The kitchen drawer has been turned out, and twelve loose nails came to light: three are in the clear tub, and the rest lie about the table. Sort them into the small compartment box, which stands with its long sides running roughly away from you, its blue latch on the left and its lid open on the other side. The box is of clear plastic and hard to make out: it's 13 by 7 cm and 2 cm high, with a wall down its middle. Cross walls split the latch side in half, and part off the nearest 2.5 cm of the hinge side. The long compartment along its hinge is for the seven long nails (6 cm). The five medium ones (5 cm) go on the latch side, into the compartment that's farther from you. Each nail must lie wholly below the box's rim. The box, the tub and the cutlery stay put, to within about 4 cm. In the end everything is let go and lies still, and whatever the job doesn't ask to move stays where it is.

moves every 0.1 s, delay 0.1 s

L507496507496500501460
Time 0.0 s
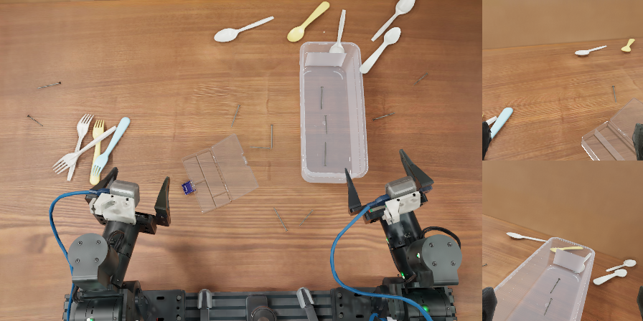C573 R558673308472501596594478528095 L451681303519521596598498481095

L513493514492500502460
L521491524486499504467
L521481531485497505484
L525481539482495506493
L528483545480495507500
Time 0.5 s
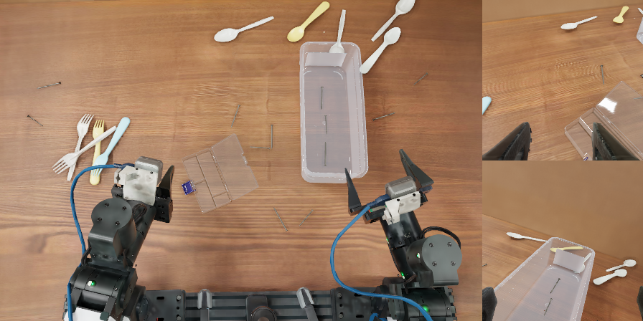C573 R558673308472501596594478528095 L461684312521547586597500476040

L535485550477496507500
L540485554476496507500
L544488556476497506500
L547488557477498505500
L546497554478499504500
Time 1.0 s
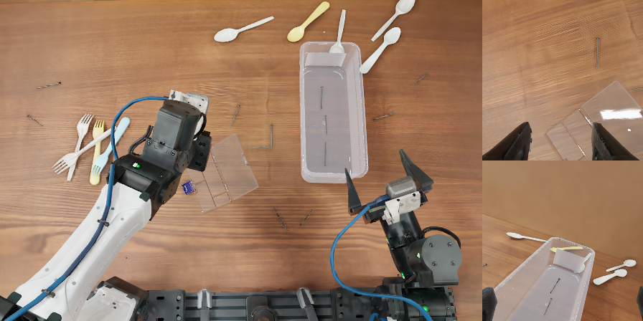C573 R558673308472501596594478528095 L476686330509584553597505476040

L546505551478500503500
L543517544478501502500
L542525539478502501500
L536535529478502500500
L531543524478502500500
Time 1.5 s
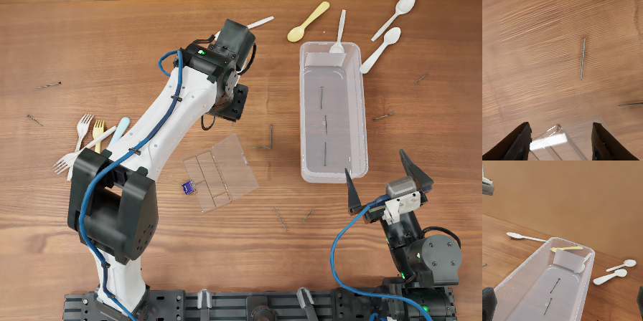C573 R558673308472501596594478528095 L488697346499599516596506474040

L523539515482502499500
L518534512488501498500
L513517508495501497500
L510504508500501496500
L507497506501501497500
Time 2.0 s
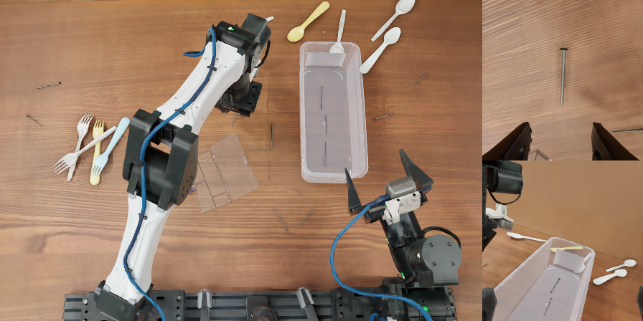C573 R558673308472501596594478528095 L493711349497600497596502473040

L506496506501501497500
L506497506501501497500
L506499505
L504500503
L502502501
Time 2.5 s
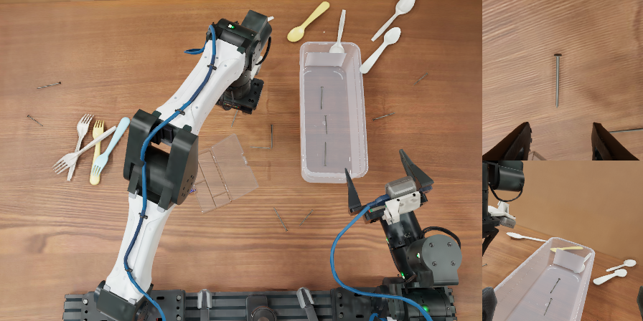C573 R558673308472501596594478528095 L494709350499600498596500473040

hold
hold
hold
hold
hold
R505503509494500504460 L498507501
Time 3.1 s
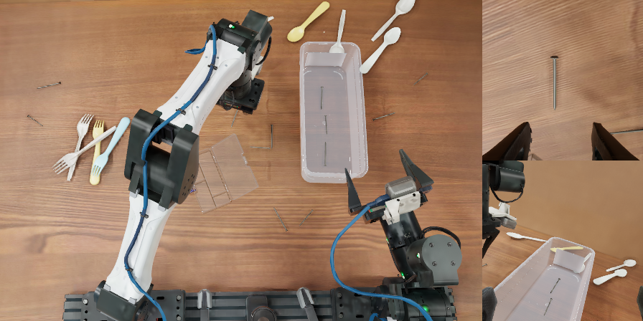C573 R558673308472501596594478528095 L495710350500600498596500472040

R510505518487501508460 L497514501
R514510528475502515466 L495519499
R514501532471502521484 L493524494498501502500
R516490536472506525493 L492524493497501502500
R516490538471509526500 L491522493497501502500
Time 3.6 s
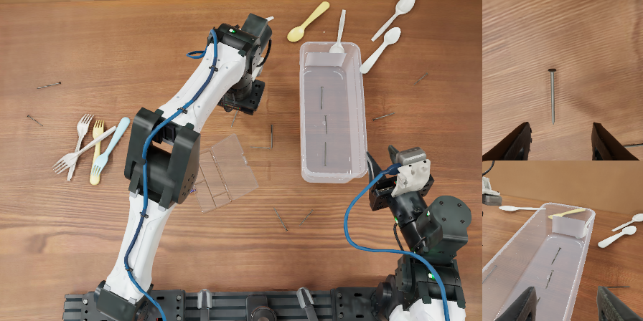C573 R565681317476531592597505524040 L495714351501600500596499471040

R517494539470513525500 L492520494497500502500
R519495541470516524500 L492520494497500502500
R521497542471520521500 L492519494497499502500
R524499543471524519500 L492518494497499502500
R526504542471528515500 L492517494497499502500
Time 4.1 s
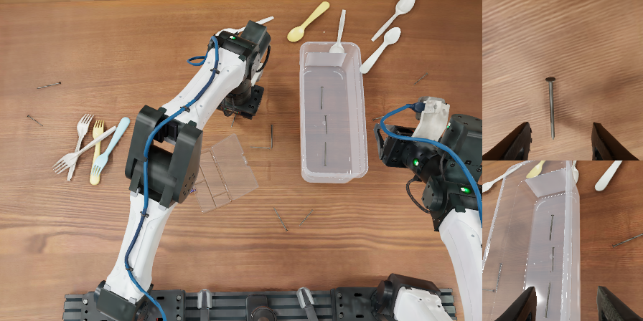C573 R570688330475569568591540492040 L495719351500600500595499470040

R527507543472531512500 L493517494
R527514541472533509500 L493516494
R526519538471535507500 L493515494
R523524534472537503500 L493514494
R520528532473538500500 L493514494
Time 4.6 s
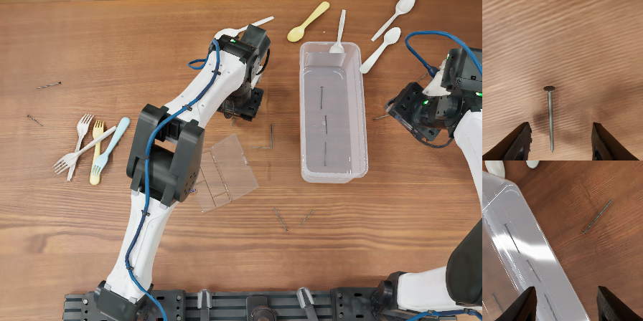C573 R579697341485592535572535440040 L495721351500600499595499470040

R516532527473538497500 L493514493
R514536523474539494500 L492514493
R511534518479534492500 L492513493
R509531514485529491500 L493511494
R507518511492519492500 L493510494
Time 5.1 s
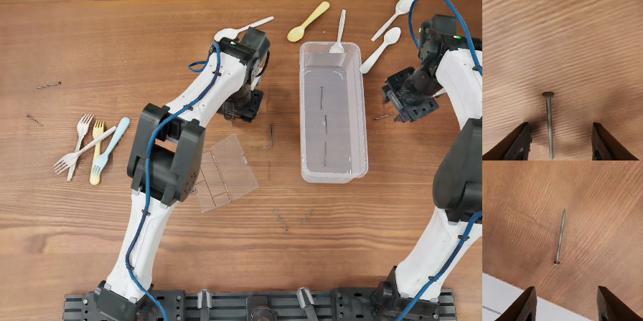C573 R582712347495600502539503408040 L495723351500600499595499470040

R506507510498511494500 L493510494
R504500509500506495500 L493510494
R503499508501503496500 L493510494
R502499508501501496500 L493509494
R501500507501500497500 L493510494
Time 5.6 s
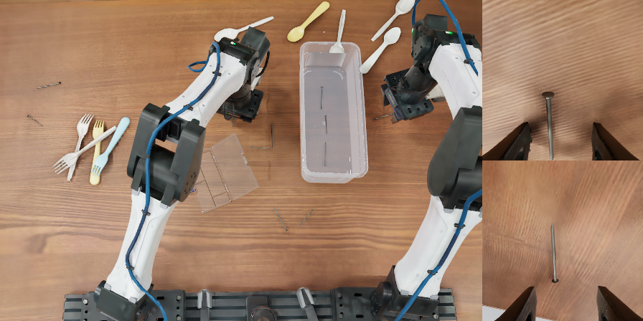C573 R583713347498600499530500405040 L495723351500600499595499470040

R501501506 L493510494
R501502503 L493510494
R501502502 L493510494
L493510494
L493510494
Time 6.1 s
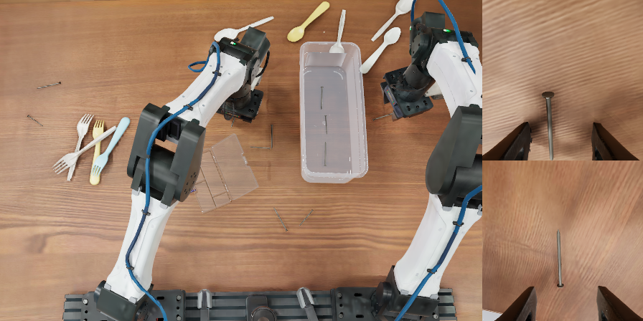C573 R583714349501600499530499405040 L495723351500600499595499470040

L493509494
L493510494
R499505501 L496507495
R499511502 L499504497
R499515501 L499504497498499501460
R499517500 L499504499499499501460
R498517497499501500500 L499505498499499501485
R498518494 L499505497
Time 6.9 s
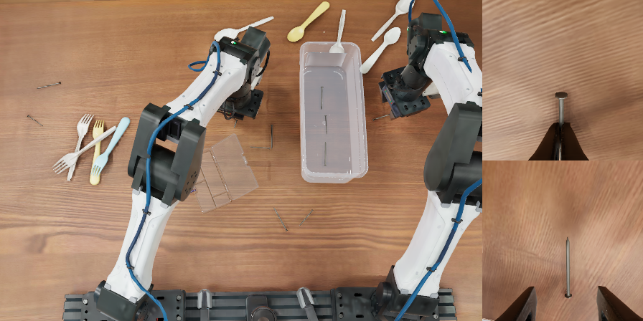C573 R583717351501600502530501405040 L495723351500600499595500470002

R498519491497501500500 L499505497
R499519490496501500500 L499505497
R499517490496500500500 L498493497
R499516491497500500500 L498481497
R499516491 L499459499
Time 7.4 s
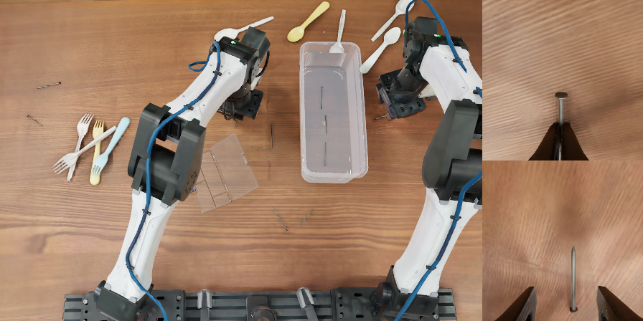C573 R583721352501600502530501405040 L494721348498600494595500470002

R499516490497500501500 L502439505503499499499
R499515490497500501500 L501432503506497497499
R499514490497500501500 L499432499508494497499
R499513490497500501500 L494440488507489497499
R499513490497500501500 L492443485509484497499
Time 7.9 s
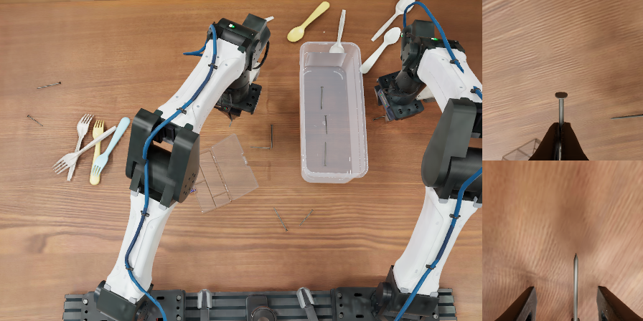C573 R583723352501600502530501405040 L492707345496600491596501473002

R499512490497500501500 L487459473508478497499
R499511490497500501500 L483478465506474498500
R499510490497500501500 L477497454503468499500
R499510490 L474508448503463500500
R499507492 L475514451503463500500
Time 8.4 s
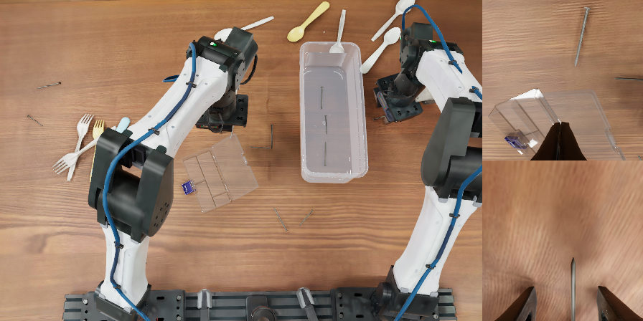C573 R583724351501600501530500405040 L484705327498600495600502508000

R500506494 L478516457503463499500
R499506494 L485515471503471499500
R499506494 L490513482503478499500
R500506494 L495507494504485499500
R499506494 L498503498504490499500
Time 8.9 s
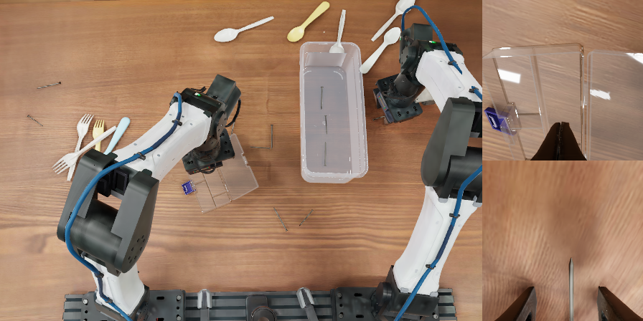C573 R583724351501600501530500405040 L479715316499600495594503535000

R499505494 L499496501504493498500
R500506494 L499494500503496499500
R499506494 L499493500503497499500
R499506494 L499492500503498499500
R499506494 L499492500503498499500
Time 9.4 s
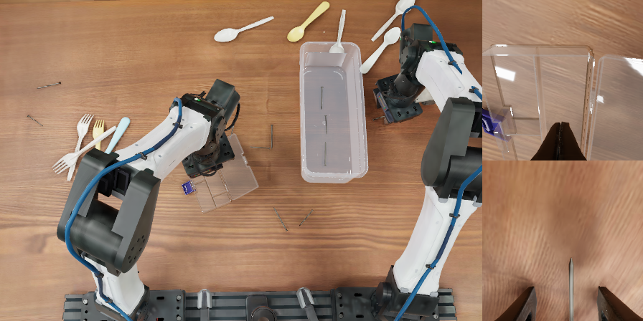C573 R583724351501600501530500405040 L479716316499600495592503539000

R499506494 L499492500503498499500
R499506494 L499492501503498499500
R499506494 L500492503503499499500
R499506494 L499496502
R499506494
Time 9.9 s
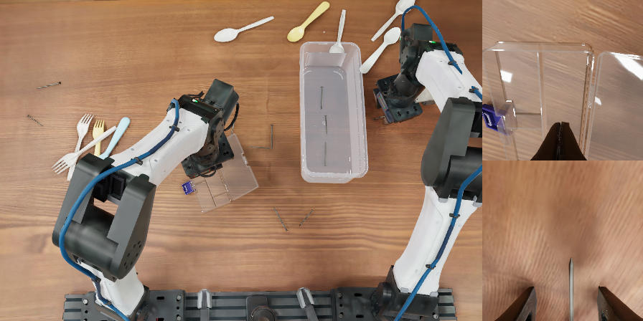C573 R583724351501600501530500405040 L479714316500600498591501540000

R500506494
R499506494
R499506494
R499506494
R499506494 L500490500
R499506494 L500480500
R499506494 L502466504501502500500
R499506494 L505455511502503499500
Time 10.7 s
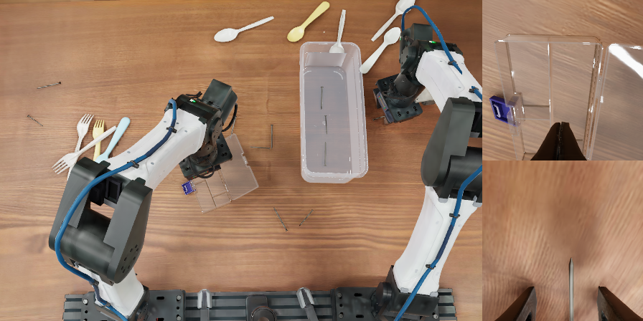C573 R583724351501600501530500405040 L478711314499600495591503541000

R499506494 L513456526504509498500
R499506494 L518463534505514498500
R499506494 L525478545503522498532
R500506494 L528494549500527500532
R499506494 L528510547499529501518
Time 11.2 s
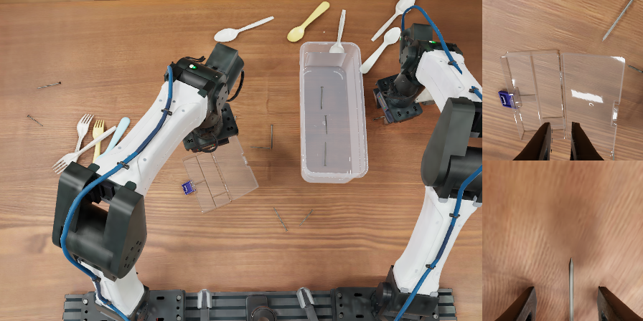C573 R583724351501600501530500405040 L484696328501600500596499527031

R499506494 L526518543499530501500
R499506494 L521528533499529501500
R499506494 L518537526499529501500
R499506494 L513540515498525501500
R499506494 L511538510499522501500
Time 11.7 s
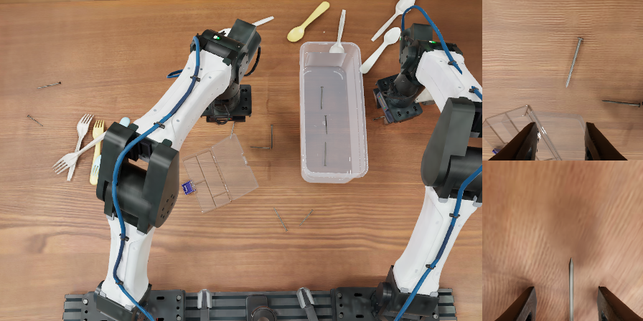C573 R583724351501600501530500405040 L490706341500600498600500497031

R499506494 L508525505499516500500
R499506494 L506517499498511501500
R499506494 L504515495496507502500
R500506494 L504515495496505502500
R499506494 L504515495496504502500
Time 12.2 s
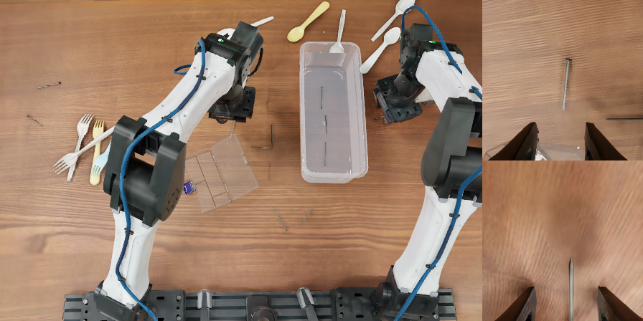C573 R583724351501600501530500405040 L491709343501600500599499487031

R499506494 L504515495496504502500
R500506494 L504512496497504501500
R499506494 L504505498499503500500
R499506494 L504500499
R499506494 L502499500
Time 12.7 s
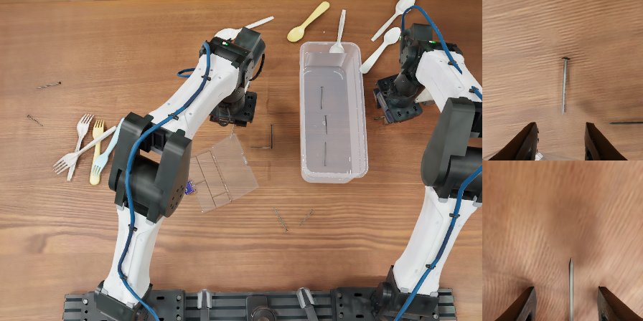C573 R583724351501600501530500405040 L492712342499600497599500484031

R499506494
R499506494
R499506494
R499506494 L501507502
R499505494 L502514504500501500500
R499506494 L501520504500502500500
R500506494 L500522501
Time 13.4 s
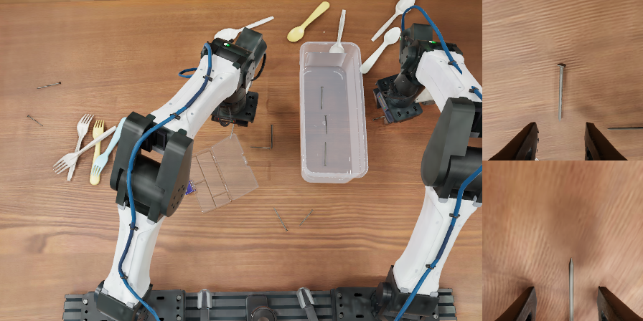C573 R583724351501600501530500405040 L492715344500600498599500483031

R499506494 L499519499
R499506494 L497518496
R499506494 L497517495
R499506494 L497516495
R499506494 L497514495
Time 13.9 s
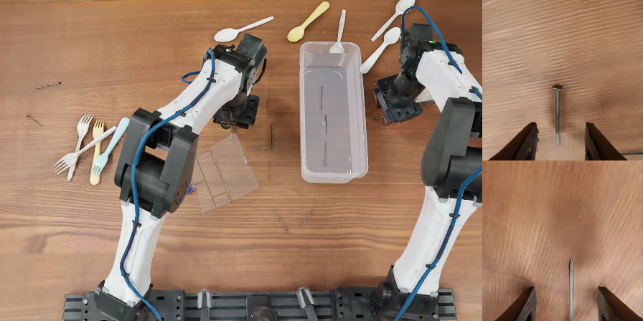C573 R583724351501600501530500405040 L493720345500600499598500482031

R500506494 L497513495
R499506494 L497512495
R499506494 L497512496
R499506494 L497510496
R500506494 L497508495
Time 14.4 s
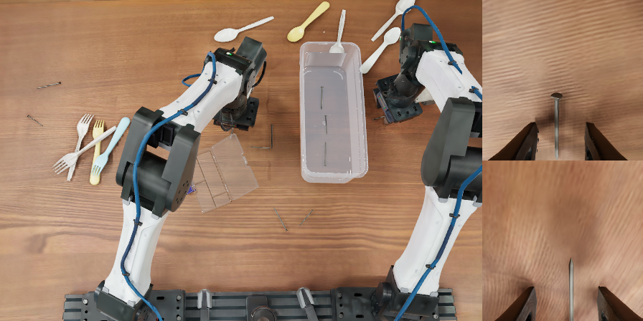C573 R583724351501600501530500405040 L493722345500600499598500482031

R499506494 L497507495
R499506494 L497506496
R499506494 L498504497
R499506494 L498504497
R499506494 L498504497
R499506494 L498504497
R499506494 L498505497499500501469
